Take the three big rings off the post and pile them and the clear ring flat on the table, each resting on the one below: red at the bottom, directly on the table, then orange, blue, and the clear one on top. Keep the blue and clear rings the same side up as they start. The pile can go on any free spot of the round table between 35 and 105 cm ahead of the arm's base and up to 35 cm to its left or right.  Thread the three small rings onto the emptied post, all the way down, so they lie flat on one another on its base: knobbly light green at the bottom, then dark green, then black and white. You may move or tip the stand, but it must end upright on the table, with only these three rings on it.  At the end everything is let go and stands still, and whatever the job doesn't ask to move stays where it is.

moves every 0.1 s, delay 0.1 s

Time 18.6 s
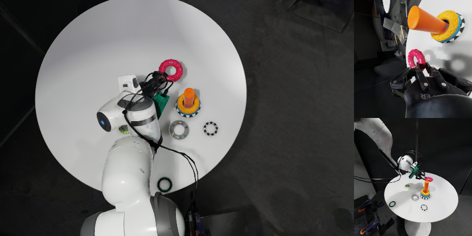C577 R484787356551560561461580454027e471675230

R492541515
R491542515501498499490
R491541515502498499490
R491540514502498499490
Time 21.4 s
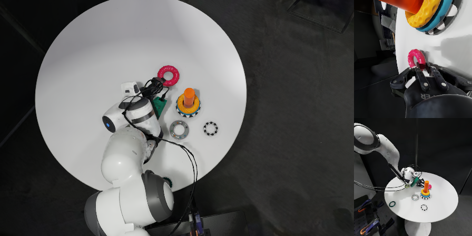C577 R481816362551559563463581455027e466697242

R501499497
R501499497
R501499497
R501499497
R501499497
R501499497499500500540
R501499497499500500540
R501499497499500500540
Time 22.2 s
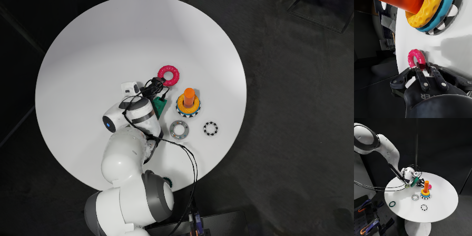C577 R481816362551559563463581455031e466697242

R501499498499500500540
R500499498499500500540
R500499499500500500536
R500500499499500500527
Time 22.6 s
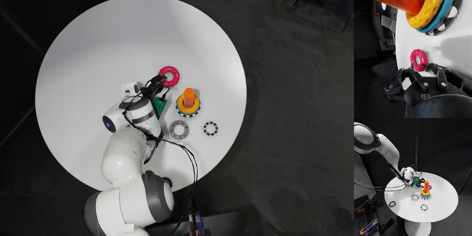C577 R481816362551559563462581455065e466697242

R500503498499500500518
R500505498499500500510
R499506497
R499506497
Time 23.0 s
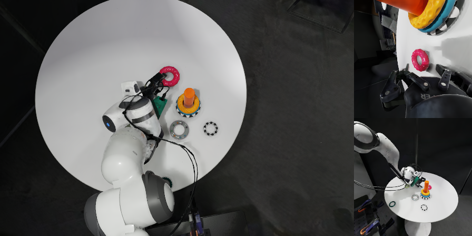C577 R481815362551559563462581455088e466696241

R499506497
R499506497
R499506497
R500506497
R500506497
R494499489
R489492480
R490488474494498496500
R493484470489495492500
R502482471482491486500
R511480473477489482500
